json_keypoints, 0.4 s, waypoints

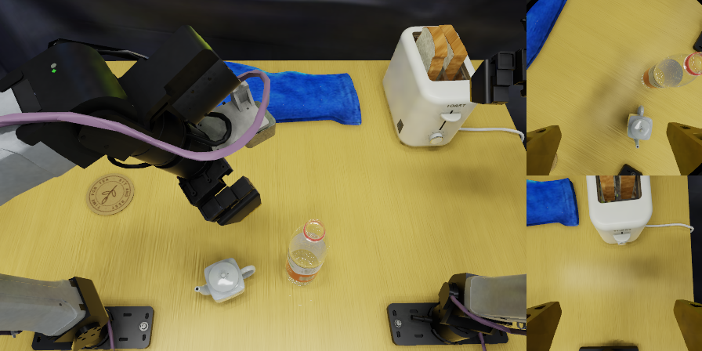R 273 -356 299, 44 1 -90, -3 -100 -3, 94. L 158 64 274, 24 -39 -89, -85 -53 1, 94. Camera -97 21 709, 50 -1 -87, -1 -100 1
{"right": {"points": [220.9, -357.6, 407.0, 274.9, -299.0, 300.6, 272.1, -413.3, 297.7]}, "left": {"points": [129.7, 110.7, 380.3, 109.9, 33.4, 274.0, 206.6, 94.5, 273.1]}}

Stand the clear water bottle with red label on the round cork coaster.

{"left": {"points": [83.7, 39.7, 371.8, 45.3, -32.7, 267.1, 154.7, 0.9, 266.3]}}
